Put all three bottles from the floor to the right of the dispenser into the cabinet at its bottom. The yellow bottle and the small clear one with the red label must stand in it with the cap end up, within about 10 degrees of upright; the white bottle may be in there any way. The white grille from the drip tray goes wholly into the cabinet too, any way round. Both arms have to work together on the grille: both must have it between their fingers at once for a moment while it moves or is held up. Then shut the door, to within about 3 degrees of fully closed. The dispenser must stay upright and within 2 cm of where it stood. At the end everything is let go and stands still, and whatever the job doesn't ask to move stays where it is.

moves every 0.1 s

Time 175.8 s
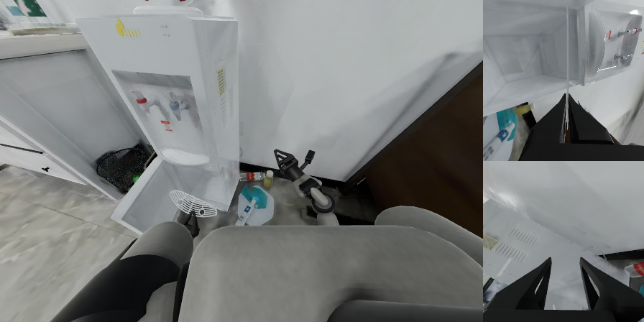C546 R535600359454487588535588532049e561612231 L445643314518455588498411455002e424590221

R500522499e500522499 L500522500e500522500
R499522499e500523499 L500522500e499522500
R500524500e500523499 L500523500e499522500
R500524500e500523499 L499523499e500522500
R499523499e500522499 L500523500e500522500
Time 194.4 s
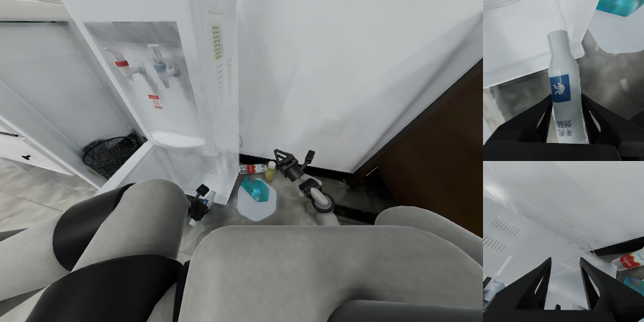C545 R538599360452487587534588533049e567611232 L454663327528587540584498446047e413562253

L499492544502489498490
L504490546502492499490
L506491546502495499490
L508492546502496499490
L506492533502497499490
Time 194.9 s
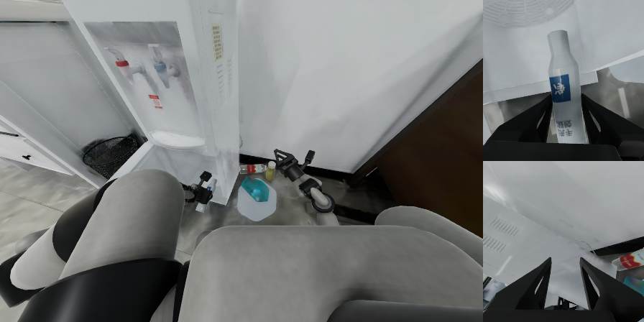C545 R538599360452487587534588533049e567611232 L456662343525587542589496455047e418572258

L508492533502498499490
L508495536500498499490
L510493543
L514491545502498498490
L514493544
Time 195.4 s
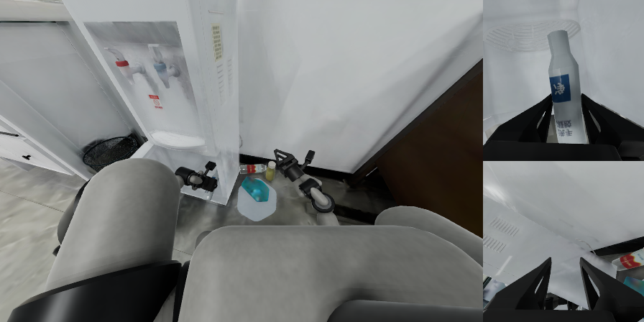C545 R538599360452487587534588533049e567611232 L461660358525587542591494459047e426578268

L512495536500499499490
L512496536500499499490
L511498535
L510499528501499499490
L510502522
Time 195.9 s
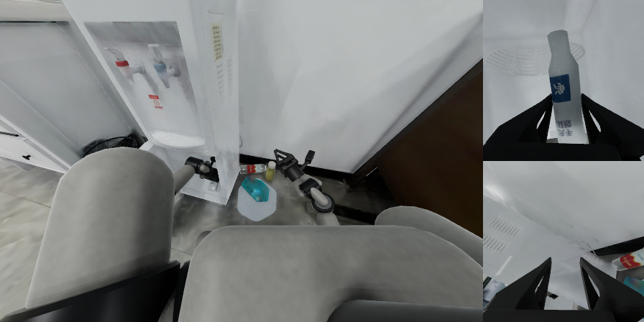C545 R538599360452487587534588533049e567611232 L465662374525588541592491462047e438581281

L506506518
L503507516
L503502513
L502500511
L500502508
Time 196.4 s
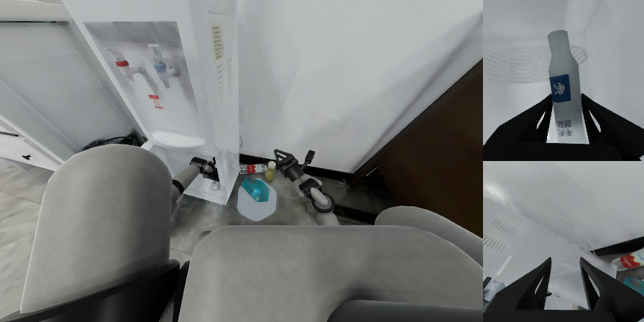C545 R538599360452487587534588533049e567611232 L467666377526588540592491462047e443581285

L500504507
L500504507
L500503508
L499502508
L498499509
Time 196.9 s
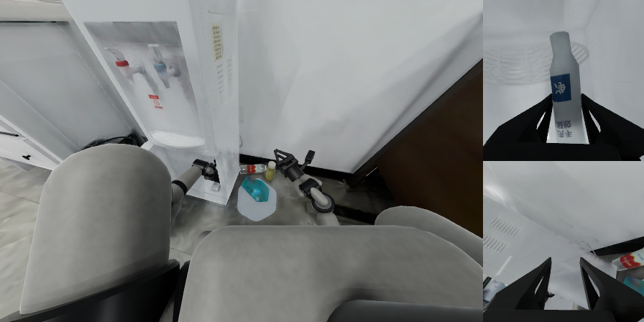C545 R538599360452487587534588533049e567611232 L468670377526588540592490461047e445582286

L497497508502499500518
L496496507502499500518
L496496507502499500517
L497497506
L497497506
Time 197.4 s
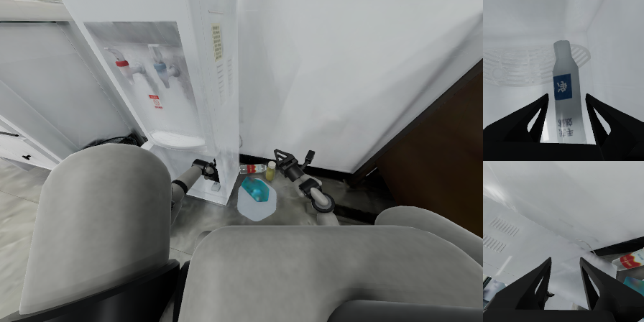C545 R538599360452487587534588533049e567611232 L467669378526588541592490462063e446582287

L498498504
L499499502
hold
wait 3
L496490494
L492479488
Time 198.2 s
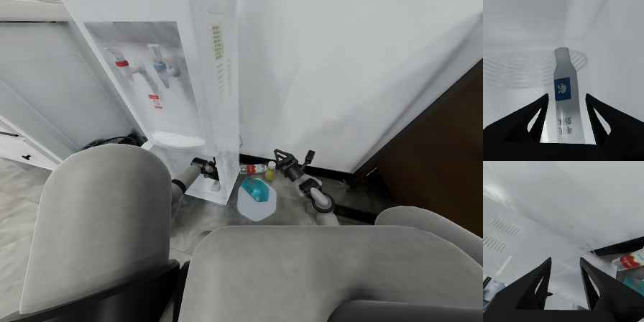C545 R538599360452487587534588533049e567611232 L468664379527586543592490462063e442581284

L482481470503505504500
L475490453506510507500
L473506436507513509500
L470512432508514510500
L477508432510513507505
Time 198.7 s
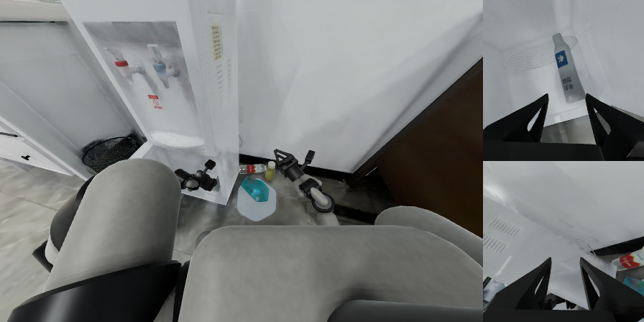C545 R538599360452487587534588533049e567611232 L458656359527580553583509445064e422573265

L482504432511511504505
L497499437509503494507
L510496442506496485505
L520492457502490480505
L524493468500488479500
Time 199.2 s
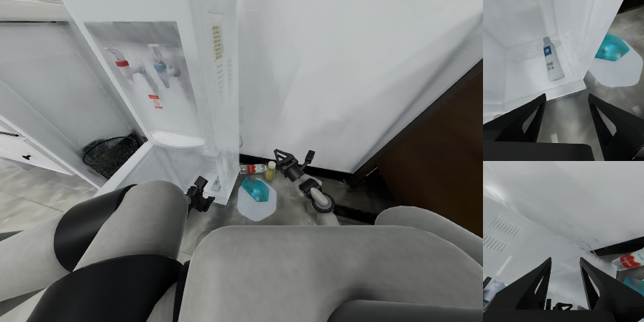C545 R538599360452487587534588533049e567611232 L460651338538565565584505447072e412560252

L525491479499487480505
L527491481499487479500
L527491482499487479506
L527492482498486479505
L524493483498488481506
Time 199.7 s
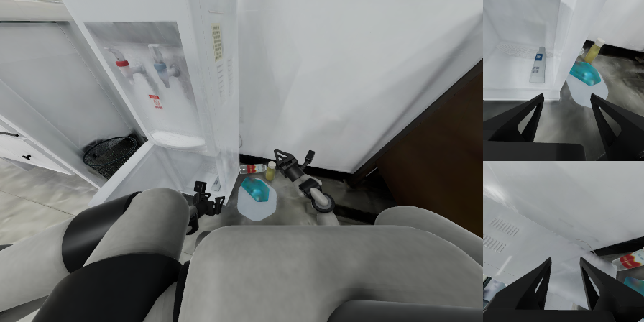C545 R538599360452487587534588533049e567611232 L474642331543547577590471468081e412562248

L521494486498490483500
L516498488498493488500
L513500490498494491500
L506503493498497495500
L504504494498499498500
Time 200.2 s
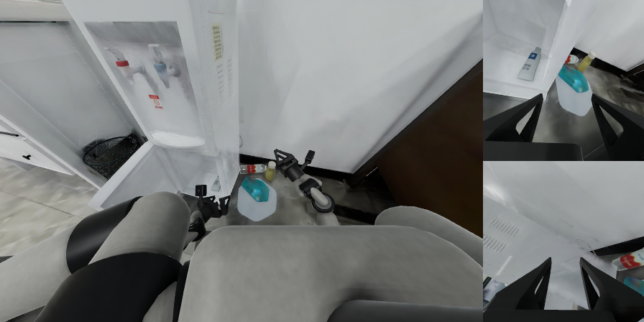C545 R538599360452487587534588533049e567611232 L479640329542540581587457476083e414565245

L502504495
L503504495
L503504495
L503504495
L502504496
L501503498
L500503499
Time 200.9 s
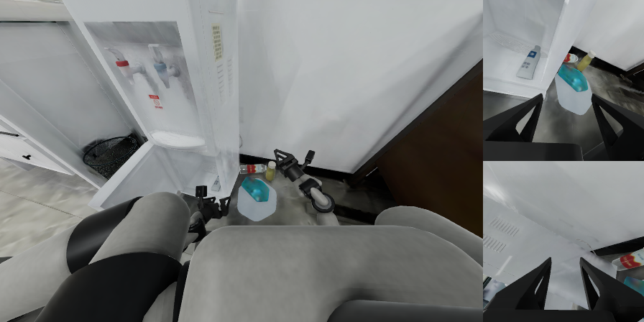C545 R538599360452487587534588533049e567611232 L479640328542541581587456477083e414565245

L500502499
L500502499
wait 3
B502495498
B505490497
B507486496
B509484496
B509483495
B509483495
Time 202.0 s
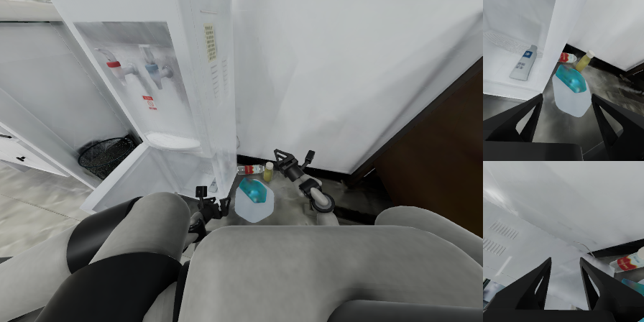C546 R540600358453487587535588532049e566612230 L480641326543541580586456476083e413566245

B509483494
B509483495
B509483495
B509483495
B509483495
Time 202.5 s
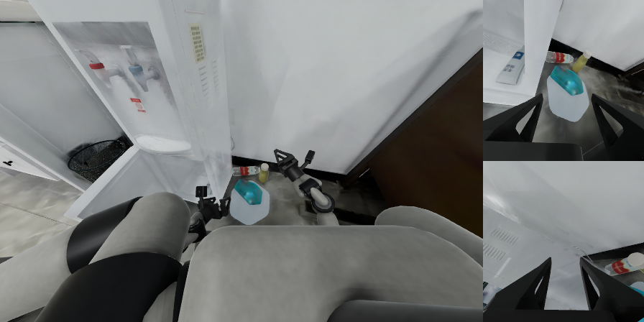C546 R536599360452487587534588533049e563611232 L477640328543541581587456477083e410565246

B509483495
B509483494
B509483494
B509483495
B509484495
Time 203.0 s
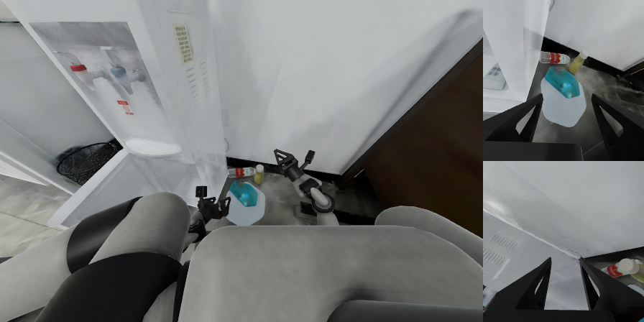C546 R536598360452487587534588533049e564610232 L477640327542541581587456477083e411564245

B510484495
B510484495
B510483495
B509483495
B509483495
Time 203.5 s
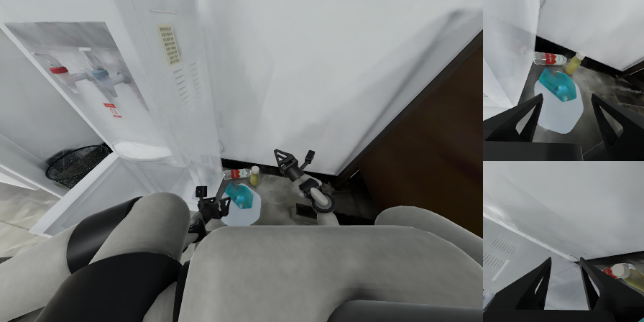C546 R540599361454487588535588532049e565611232 L481641329544541580586456475083e413565249

B509483495
B509483495
B509483495
B509483494
B509483494
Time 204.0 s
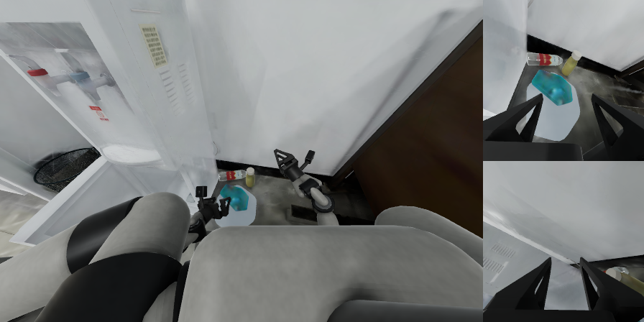C547 R537602357453487587535588532049e563613229 L478643325544541580586456475083e411568244

B509483495
B510483495
B510483495
B510483495
B509483495
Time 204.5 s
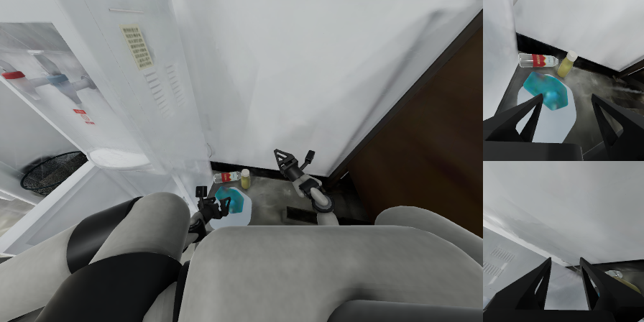C545 R537598360453487587535588532049e563609232 L478639328544541580586456476083e410564247

B509484494
B509484495
B509484495
B509483495
B509483495
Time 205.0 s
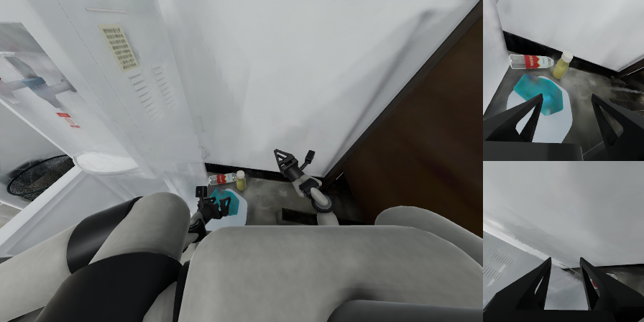C546 R535600360453487587534588532049e562611232 L476641328543541580587456476083e409566247

B509483495
B509483495
B510483494
B510483494
B507488496
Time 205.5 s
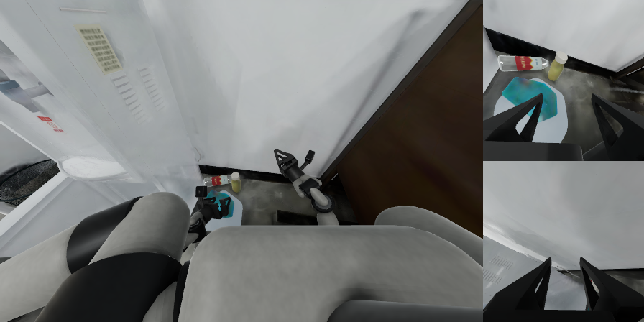C546 R536599360454487588535588532049e561611231 L476641328544541580586456475083e408565247

B505492498
hold
hold
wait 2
L500504507500503504500
L500507514501506507500
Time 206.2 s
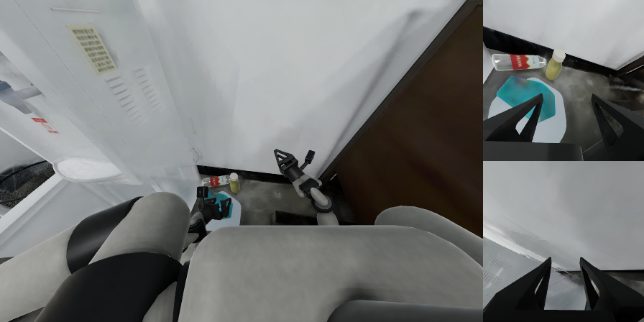C546 R535599359453487587535588532049e561611231 L476642327545543579586456475083e408566247

L498507525503510511500
L497506533504512514500
L498506535505512515500
L499506534505512514500
L500509535504512514500
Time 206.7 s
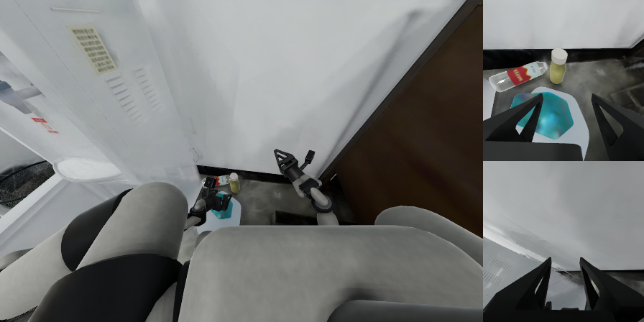C546 R535599359453487587535588532049e561611231 L476649340549552570587480454083e412572252

L500509538504512514500
L504509539504511512500
L507511539504510511500
L505506528503506506500
L507505523502503503500
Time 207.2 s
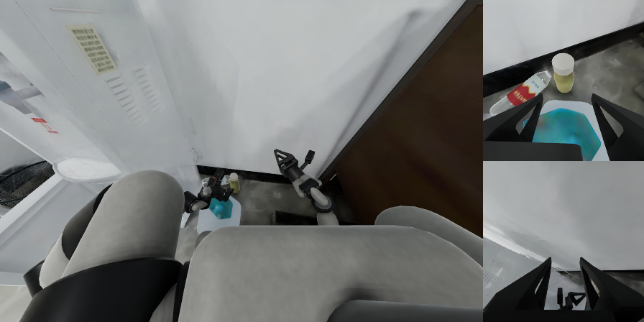C546 R535599359453487587535588532049e561611231 L478655354550558564580497440083e419580260

L508511523501503504500
L511514524501502503500
L514510522
L509505513
L506505511
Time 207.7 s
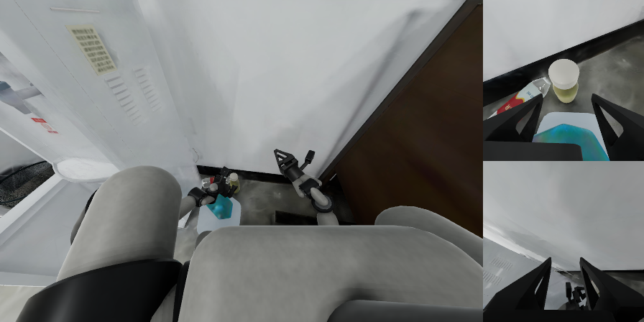C546 R535599359453487587535588532049e561611231 L483660362550559564579500439083e426587265

L505507513
L506508513
L505502509
L502501509
L501502509
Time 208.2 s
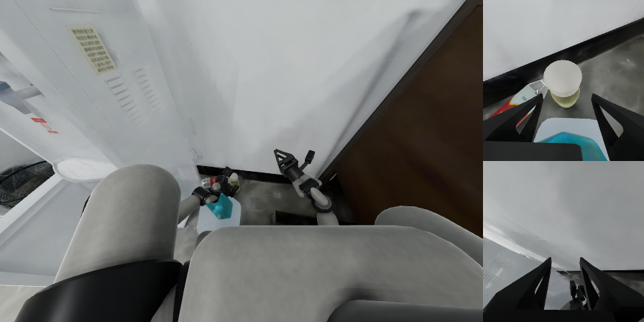C546 R535599359453487587535588532049e561611231 L485664364550560563579499438083e430589267

L502503509
L503501510
L502502510
L501502511
L499500509501500500460
